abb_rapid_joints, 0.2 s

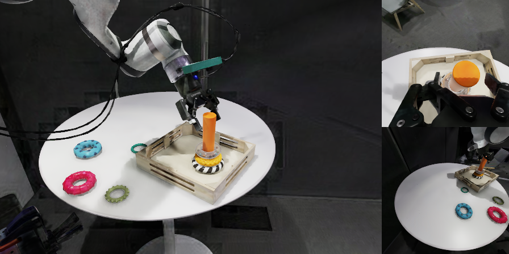R joints 2 42 9 -87 -49 112 -56, 693 -42 159, 2 -64 -76, -100 -2 0, 85. Camera 179 -485 531, 61 62 -49, 71 -70 0
MoveAbsJ [1.8,41.7,9.1,-86.8,-49.4,112.2,-55.6], vmax, fine, tool0;
g_MoveTo 84.9;

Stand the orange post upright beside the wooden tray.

g_MoveTo 43.4;
